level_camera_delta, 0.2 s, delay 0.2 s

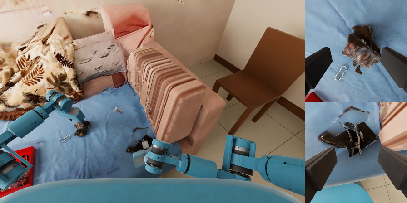R -21 748 334, -11 81 57, 94 -10 32, 59. L -473 772 540, -6 97 23, 96 12 -24, 72. Base. Camera 859, 1 74 68, 100 -1 0

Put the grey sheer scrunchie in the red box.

R500500500500500500499 L522494517502506502500 B500500498
